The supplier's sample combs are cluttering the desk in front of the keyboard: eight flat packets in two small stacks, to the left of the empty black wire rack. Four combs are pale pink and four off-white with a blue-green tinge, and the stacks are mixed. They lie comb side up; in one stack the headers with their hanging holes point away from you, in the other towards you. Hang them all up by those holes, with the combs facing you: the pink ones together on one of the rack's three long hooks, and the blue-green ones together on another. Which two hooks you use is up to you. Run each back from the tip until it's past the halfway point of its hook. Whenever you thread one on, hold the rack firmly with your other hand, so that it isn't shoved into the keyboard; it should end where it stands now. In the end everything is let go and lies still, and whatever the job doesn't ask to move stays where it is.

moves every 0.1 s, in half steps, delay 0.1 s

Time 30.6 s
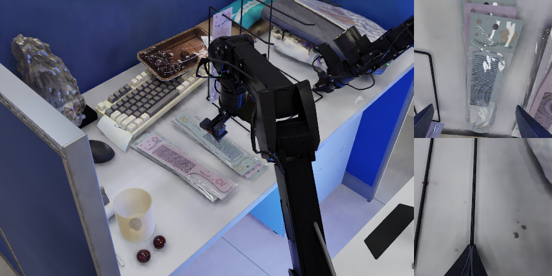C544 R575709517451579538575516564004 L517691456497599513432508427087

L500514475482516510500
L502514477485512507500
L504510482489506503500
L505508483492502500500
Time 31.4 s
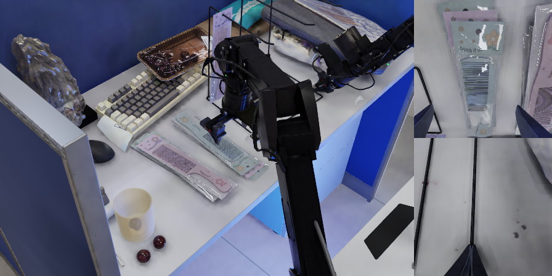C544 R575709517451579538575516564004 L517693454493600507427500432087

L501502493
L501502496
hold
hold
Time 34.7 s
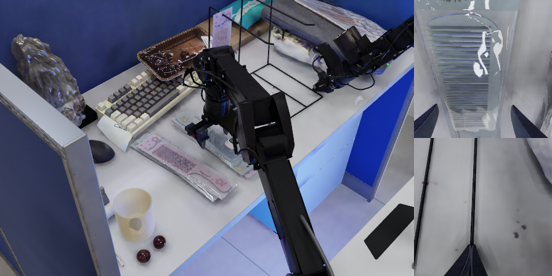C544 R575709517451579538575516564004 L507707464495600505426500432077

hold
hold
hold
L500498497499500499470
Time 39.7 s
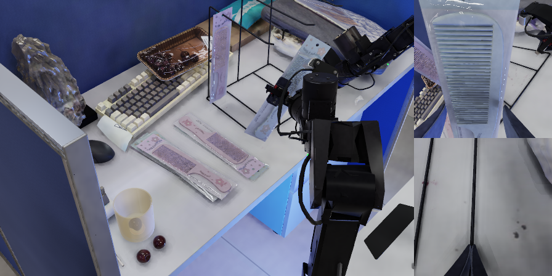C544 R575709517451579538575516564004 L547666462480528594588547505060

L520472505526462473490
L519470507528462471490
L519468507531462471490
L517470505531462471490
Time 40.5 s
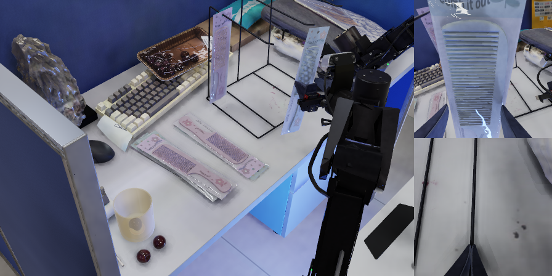C544 R575709517451579538575516564004 L557661463447514584585513551048

L506490500514480486500
L508490500511484488500
L500500500500500500500
L500500500500500500500
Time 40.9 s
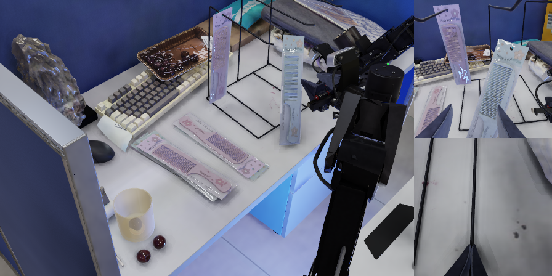C544 R575709517451579538575516564004 L559661463442514580582506558047

hold
L499490501506496497500
L500494500
L500494500
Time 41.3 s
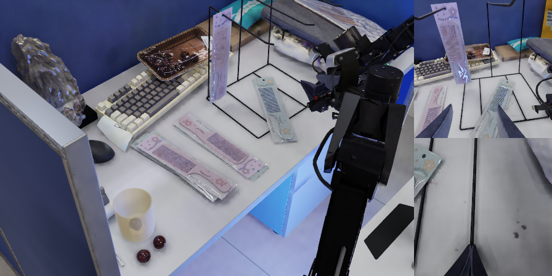C544 R575709517451579538575516564004 L558661463442514580582508557047

L497508509497500494540
L493524516490504490540
L489540523479510488528
L489548523471514484509
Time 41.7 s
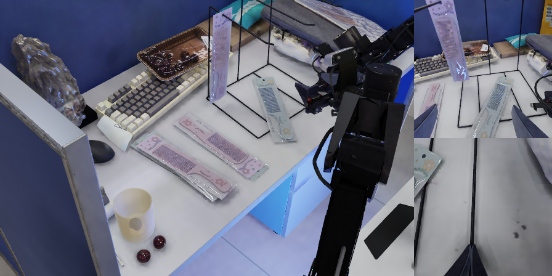C544 R575709517451579538575516564004 L558665465446522581584508554086

L489552526467514482500
L491556524466514481500
L491560524464516482500
L491558524466516481500
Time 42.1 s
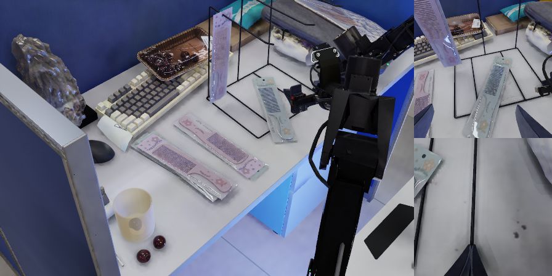C544 R575709517451579538575516564004 L554674470456545578589509545087

L491556524467516482500
L492554523467516482500
L491552521466516484500
L491550521466516484500
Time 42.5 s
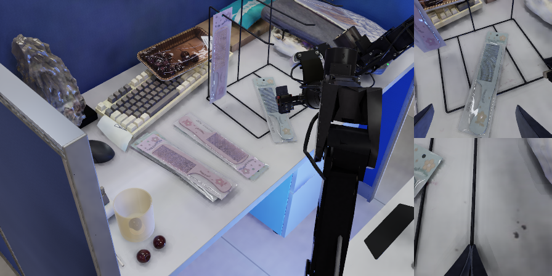C544 R575709517451579538575516564004 L551684475469565570593507535087

L492548517466516484500
L496542513467516485500
L499528507477512489500
L499522504479510491500
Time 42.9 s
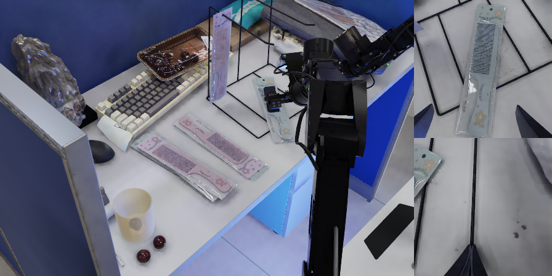C544 R575709517451579538575516564004 L549691478481580558596504526087

L499520507480510492500
L496520507480510492500
L497516503484508493500
L499514501489506495500
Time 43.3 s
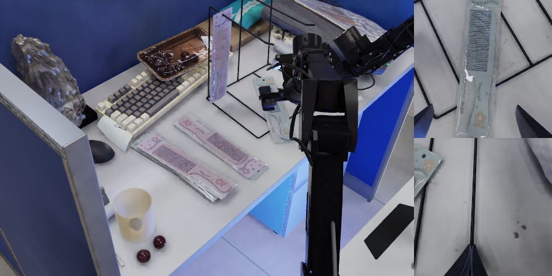C544 R575709517451579538575516564004 L549694480488587549598501521087

L499512504490506496500
L497514506490506496500
L496514504490504496500
L497508503494502497500
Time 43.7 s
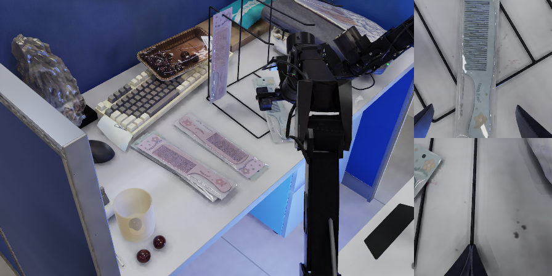C544 R575709517451579538575516564004 L548697481492590544598500518087

hold
hold
hold
hold
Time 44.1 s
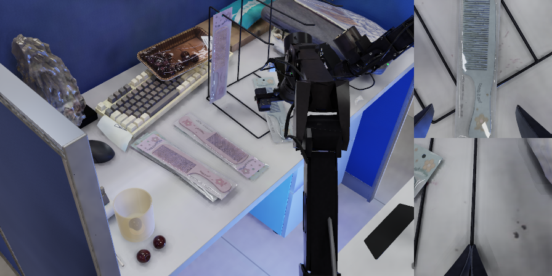C544 R575709517451579538575516564004 L548697481493590543598499518087

hold
hold
hold
L496516516503504497489
L492530528503508494489
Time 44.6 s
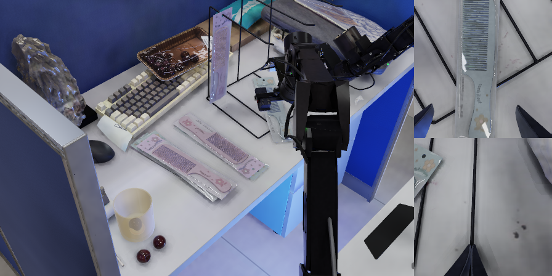C544 R575709517451579538575516564004 L548698482494590543599499517083

L495526526503506494493
L496518524
L499510530
L501514528
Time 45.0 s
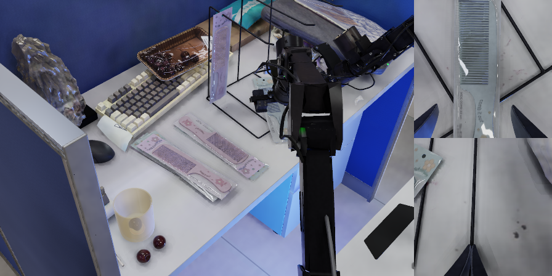C544 R575709517451579538575516564004 L547702487497589545599496515077

L499514513
L497512509
L497508511
L499510513
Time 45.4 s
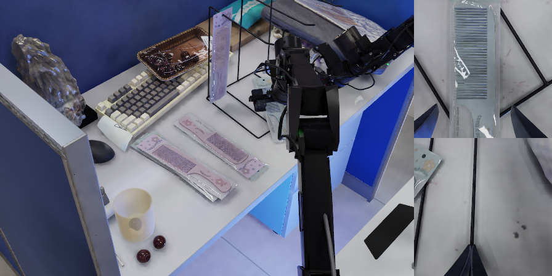C544 R575709517451579538575516564004 L546705490497590544599496515077

L499512510
L499512507
L500514506
L500508503
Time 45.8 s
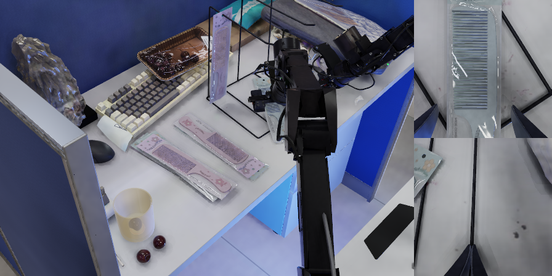C544 R575709517451579538575516564004 L546708491497590544599496515077

hold
L500498503
L500498503
L500498503
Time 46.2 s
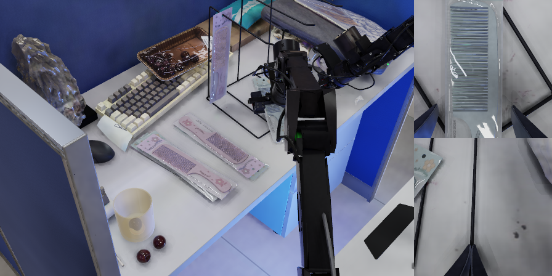C544 R575709517451579538575516564004 L546708492497590544599496515077

hold
hold
hold
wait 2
L500498500501500501470
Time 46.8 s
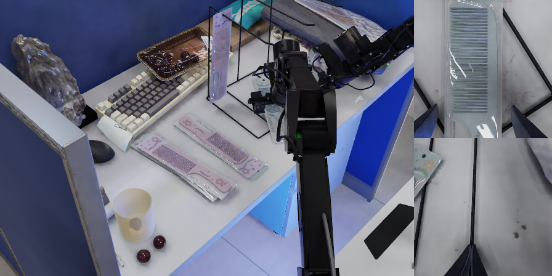C544 R575709517451579538575516564004 L546708492497590544599496515077

L501496501501500501470
L499496501501500501481
L500494503500500500486
L500494503500500500486
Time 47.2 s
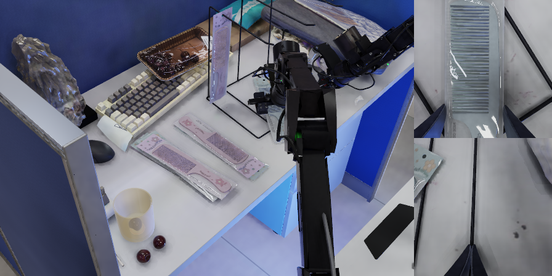C544 R575709517451579538575516564004 L546709492497590544599496515061

L500498500500500500486
L501506496
L500504497
hold
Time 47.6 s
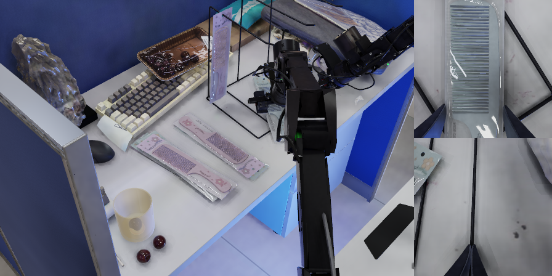C544 R575709517451579538575516564004 L546708492497590544599496515061

hold
L501484499
L503468497
L507456487509498503490
L511450477517494508490
